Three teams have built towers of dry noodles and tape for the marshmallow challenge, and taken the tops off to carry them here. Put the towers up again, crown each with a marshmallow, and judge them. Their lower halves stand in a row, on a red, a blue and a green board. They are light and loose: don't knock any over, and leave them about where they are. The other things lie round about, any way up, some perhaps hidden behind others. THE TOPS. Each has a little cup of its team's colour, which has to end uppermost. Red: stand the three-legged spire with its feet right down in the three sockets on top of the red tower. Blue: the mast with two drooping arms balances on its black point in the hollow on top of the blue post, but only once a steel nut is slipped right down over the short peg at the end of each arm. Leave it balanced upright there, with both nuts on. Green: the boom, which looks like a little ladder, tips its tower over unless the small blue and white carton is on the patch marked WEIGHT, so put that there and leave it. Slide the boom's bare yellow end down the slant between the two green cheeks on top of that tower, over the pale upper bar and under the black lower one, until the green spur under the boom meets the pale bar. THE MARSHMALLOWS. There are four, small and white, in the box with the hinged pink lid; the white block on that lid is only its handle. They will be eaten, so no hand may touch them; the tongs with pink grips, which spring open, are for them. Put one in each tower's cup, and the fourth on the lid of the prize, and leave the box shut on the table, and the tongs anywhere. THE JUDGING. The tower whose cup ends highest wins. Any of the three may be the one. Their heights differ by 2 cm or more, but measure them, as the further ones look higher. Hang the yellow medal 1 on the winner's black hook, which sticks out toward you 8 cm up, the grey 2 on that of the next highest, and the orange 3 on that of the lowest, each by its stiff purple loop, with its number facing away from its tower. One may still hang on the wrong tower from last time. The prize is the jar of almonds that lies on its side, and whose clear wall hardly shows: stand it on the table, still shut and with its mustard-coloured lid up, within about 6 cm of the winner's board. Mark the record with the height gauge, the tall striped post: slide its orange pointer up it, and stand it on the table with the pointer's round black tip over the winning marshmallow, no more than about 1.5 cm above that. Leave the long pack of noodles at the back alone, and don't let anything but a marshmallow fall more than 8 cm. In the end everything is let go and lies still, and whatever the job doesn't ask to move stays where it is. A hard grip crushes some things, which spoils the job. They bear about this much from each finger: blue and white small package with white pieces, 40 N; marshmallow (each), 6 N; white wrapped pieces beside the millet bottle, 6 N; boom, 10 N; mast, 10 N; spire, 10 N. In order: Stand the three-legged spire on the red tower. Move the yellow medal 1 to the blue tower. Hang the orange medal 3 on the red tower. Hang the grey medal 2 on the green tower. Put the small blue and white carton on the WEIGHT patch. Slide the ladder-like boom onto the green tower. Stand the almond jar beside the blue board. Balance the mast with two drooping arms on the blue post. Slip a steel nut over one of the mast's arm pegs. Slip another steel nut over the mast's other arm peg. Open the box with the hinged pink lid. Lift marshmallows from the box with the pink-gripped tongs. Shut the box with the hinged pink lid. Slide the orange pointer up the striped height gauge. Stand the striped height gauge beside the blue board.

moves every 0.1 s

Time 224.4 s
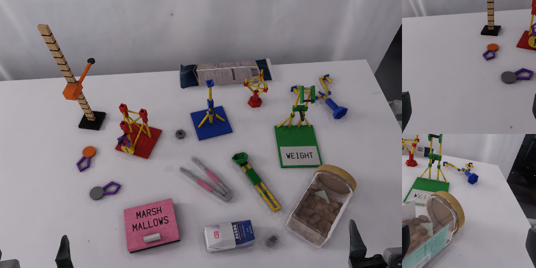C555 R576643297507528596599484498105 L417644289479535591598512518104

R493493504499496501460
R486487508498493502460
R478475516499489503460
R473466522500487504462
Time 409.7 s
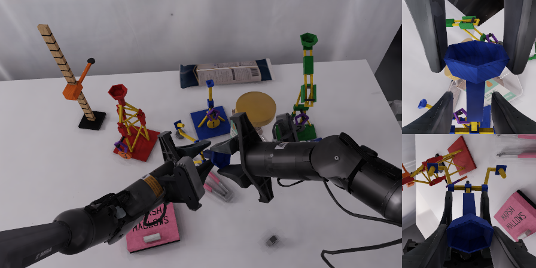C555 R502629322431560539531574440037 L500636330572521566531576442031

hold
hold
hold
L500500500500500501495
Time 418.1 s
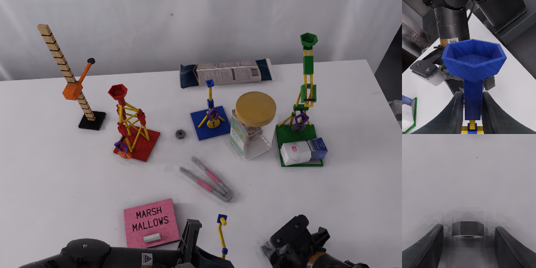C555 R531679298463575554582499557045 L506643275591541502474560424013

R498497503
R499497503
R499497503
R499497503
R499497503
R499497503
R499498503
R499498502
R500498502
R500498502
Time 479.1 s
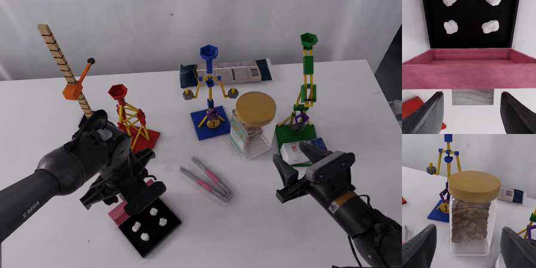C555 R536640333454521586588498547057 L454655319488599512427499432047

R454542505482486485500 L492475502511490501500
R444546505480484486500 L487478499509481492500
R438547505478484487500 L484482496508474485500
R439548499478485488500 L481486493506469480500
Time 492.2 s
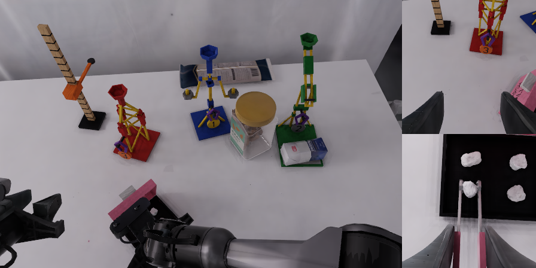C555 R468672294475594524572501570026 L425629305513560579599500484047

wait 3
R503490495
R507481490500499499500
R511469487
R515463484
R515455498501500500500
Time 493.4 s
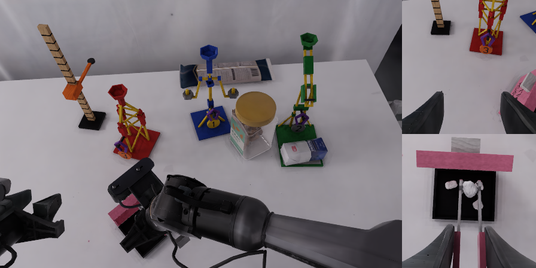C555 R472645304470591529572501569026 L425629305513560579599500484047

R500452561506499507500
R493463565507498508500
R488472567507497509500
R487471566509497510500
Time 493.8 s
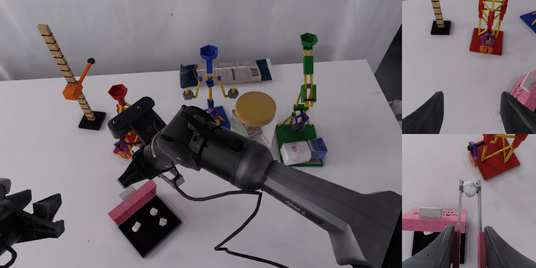C555 R469632327461585536572503570026 L425629305513560579599500484047

R487465564512497512500
R488460559514497512500
R489458555516498512500
R488470545513498509500
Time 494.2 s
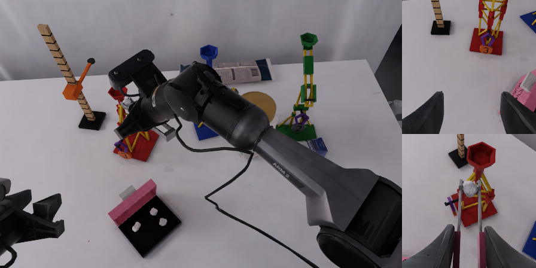C555 R465621347450573547570502571026 L425629305513560579599500484047

R486482538511498507500
R485497526506499504500
R486506518503499503500
R490505509
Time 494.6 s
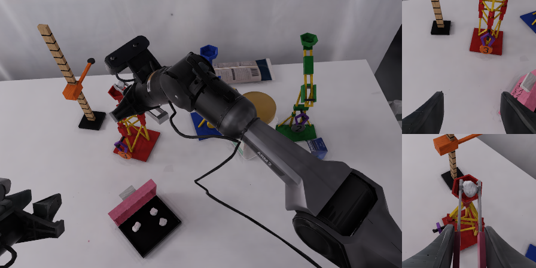C555 R460622355447569550570501572026 L425629305513560579599500484047

R494500504
R497495501
R498492501
R498492500
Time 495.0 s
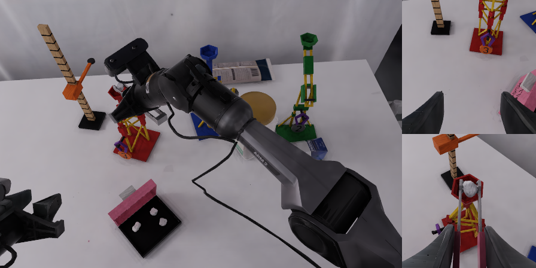C555 R460623356447568550570501572026 L425629305513560579599500484047

R498493500
R498493500
R498492500
R498493500
R498493500
R498493500
R498493500
R498493500
R498493500
R496492501502499502500
R493492503502498502500
R493495504502498502500
R494500503
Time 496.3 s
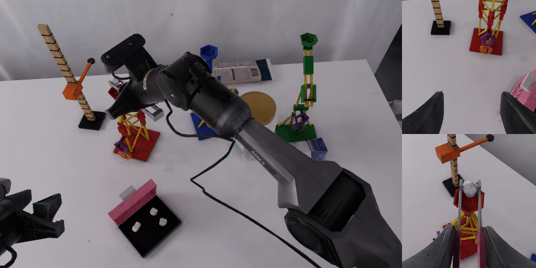C555 R458621357445566551569501573026 L425629305513560579599500484047

R497505502
R497505502
R498505501499500500500
R500506501499501499500
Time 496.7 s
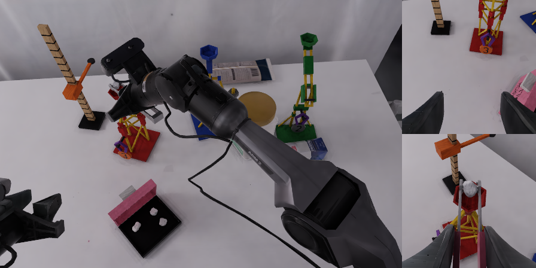C555 R457624357446567550568501573026 L425629305513560579599500484047

R500504500
hold
hold
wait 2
R500501500500500500514
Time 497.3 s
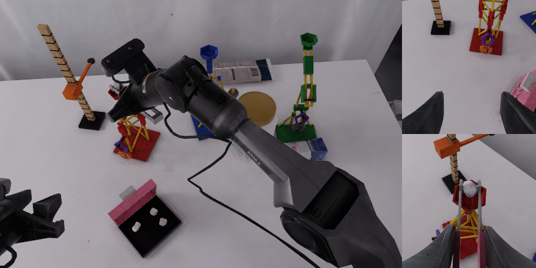C555 R457624358446567550569501573028 L425629305513560579599500484047

R500501499500500500509
hold
hold
R499497500
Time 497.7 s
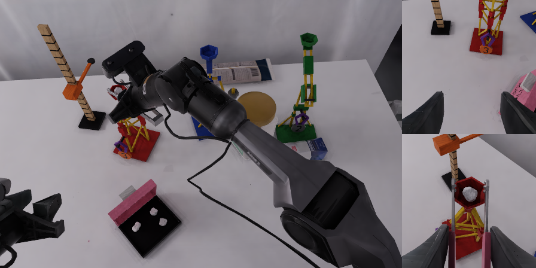C555 R457625358446568550569501572036 L425629305513560579599500484047

R499497500
R499497500
R499497500
R499497500
R500497500
R500496500
R499497500
R499497499
R500497499
R500497500
R500497500
R500496500
R499496499
R499496499
R500496500
R505488495
R509481491
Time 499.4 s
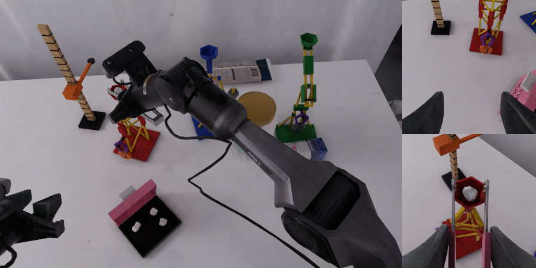C555 R458624357446568550569501572036 L425629305513560579599500484047

R514483478498498497500
R517489468496496494500
R521512456491493488500
R522529447488490484500
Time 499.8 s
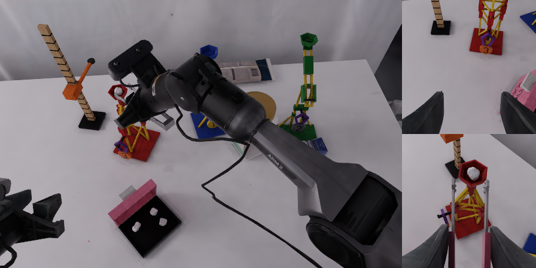C555 R465622348450574546567499574036 L425629305513560579599500484047

R525540441486488482500
R528543438484488482500
R533539437484488484500
R536535437485489486500
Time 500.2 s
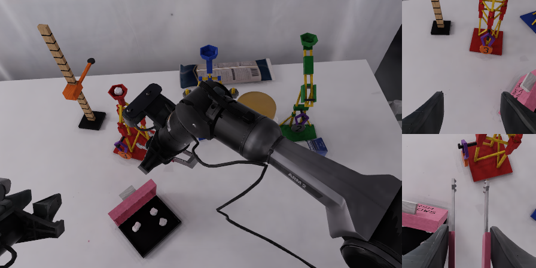C555 R476636330462588528558499582036 L425629305513560579599500484047

R532537437488487487500
R526541438490485488500
R516546444492484489500
R509548451494484491500
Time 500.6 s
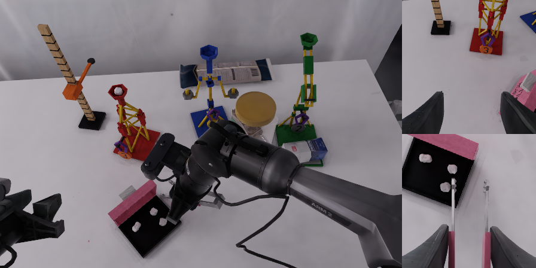C555 R486649311473595513545500589036 L425629305513560579599500484047

R499545468497488495500
R491542481498492497500
R486533493499496499500
R486529498
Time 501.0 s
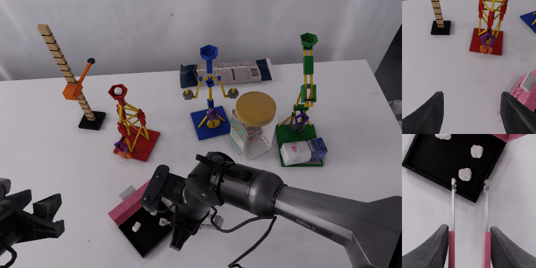C555 R484662305476596510537499593036 L425629305513560579599500484047

R492518499
R496510499
R498504498
R498503497
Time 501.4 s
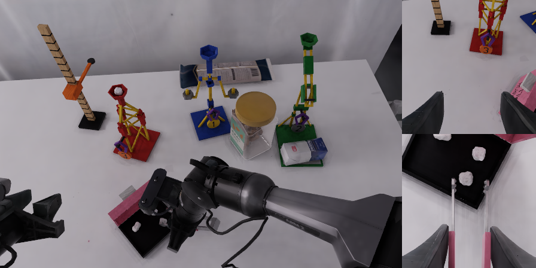C555 R483664306476596510537499593036 L425629305513560579599500484047

R498503497
R499503497
R499503497
R499503497
R499503497
R499503497
R499503497
R499502498
hold
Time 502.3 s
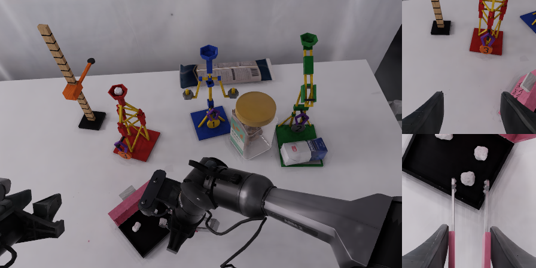C555 R483665305476597509537500593036 L425629305513560579599500484047

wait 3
R498504500500499501500
R496508500
R497508501
R497509501
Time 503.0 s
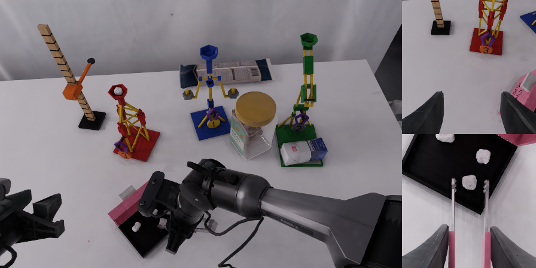C555 R482667306475596509536500593036 L425629305513560579599500484047

R498509500
R498508500
R498508500
R498509500
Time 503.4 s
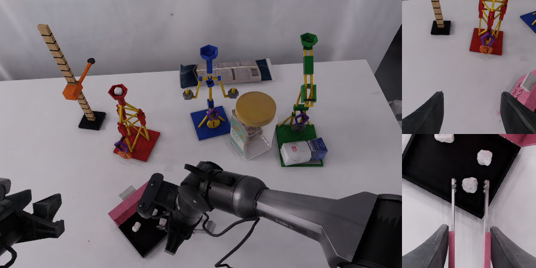C555 R481669306475596509536500593036 L425629305513560579599500484047

R498509500
R499508500
R500506500
R500503500
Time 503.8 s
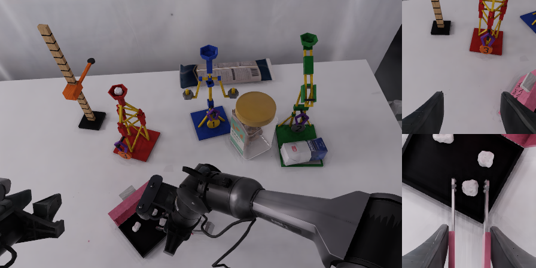C555 R480671306475596509536500593036 L425629305513560579599500484047

R501502500
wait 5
R501502500500500501495
R501502500500500501495
R500502499500500501493
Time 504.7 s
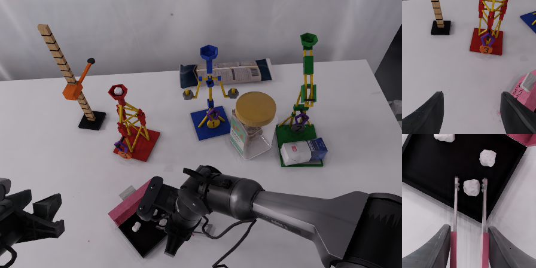C555 R480672306474596509535501594031 L425629305513560579599500484047

R500500499500500500493
R500500500500500500493
R500499500500501500495
R501499501500501500495
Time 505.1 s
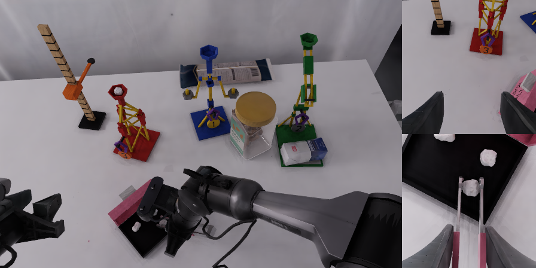C555 R480672305474596509535501594027 L425629305513560579599500484047

hold
R501499501500500500506
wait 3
R505489499
R510479498501501500500
R516467497
R521460497500502500500
R521454513501508501500
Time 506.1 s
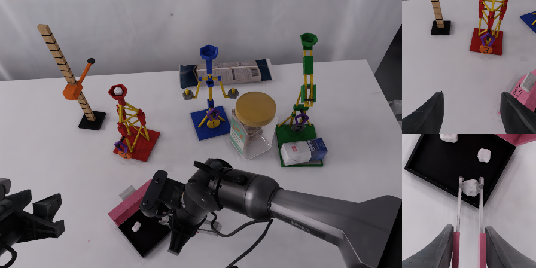C555 R484662305473596510536501593027 L425629305513560579599500484047

R521451529503514503500
R520446547505520505500
R520441557507523507500
R524439559507524508500
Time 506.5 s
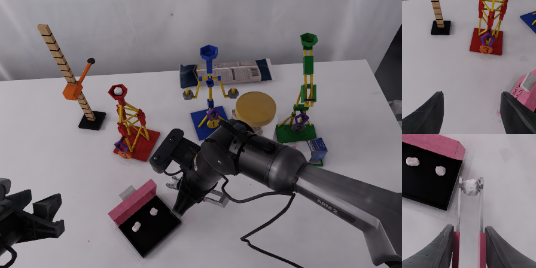C555 R488647319470593519554500584027 L425629305513560579599500484047

R527438558507524508500
R530438555508523508500
R532437554509522508500
R534439555510520508500
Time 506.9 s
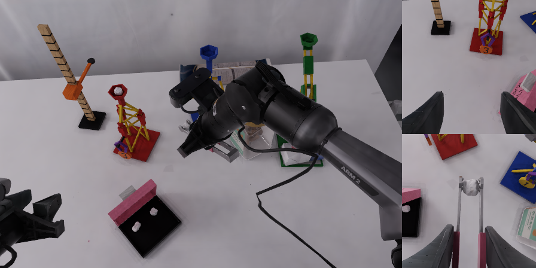C555 R495627338466588535573501568027 L425629305513560579599500484047

R534441556511519509500
R532449555511517508500
R530455554512515508500
R526466549511511506500
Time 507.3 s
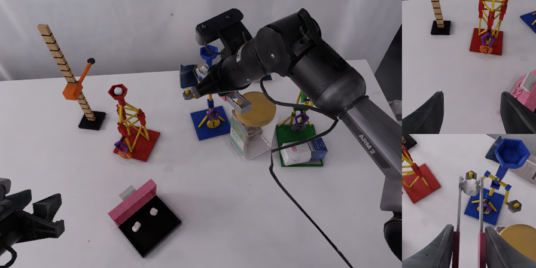C555 R504611356465579551583502555027 L425629305513560579599500484047

R522474545510509505500
R511489535507506503500
R502500527505503502500
R498502516503502501500
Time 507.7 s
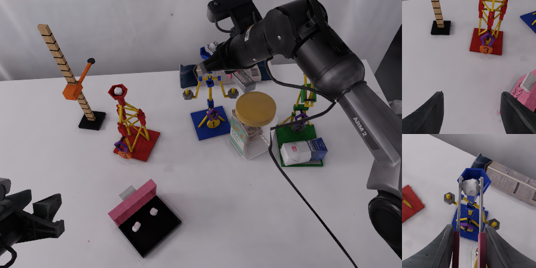C555 R506610367466575556586502550027 L425629305513560579599500484047

R500499510
R502494506503501501500
R502491504503501501500
R502491504503501501500
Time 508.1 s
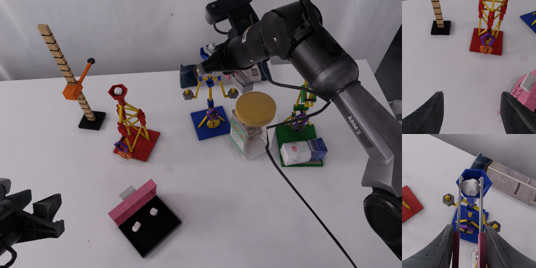C555 R506611368466575556586502550027 L425629305513560579599500484047

R502492504503501501500
R502492504
R502492504
R503492503
R503492503
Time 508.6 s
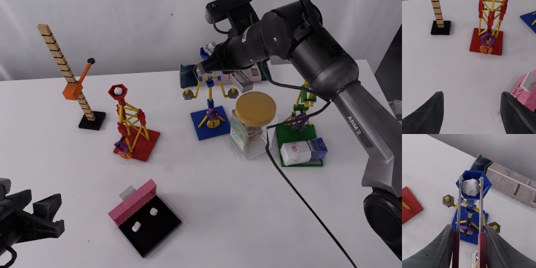C555 R506611368465575557586502550027 L425629305513560579599500484047

R502493503
R502493502
R502493502
R502493502
R502493502
R502493502
R502493502
R502495502
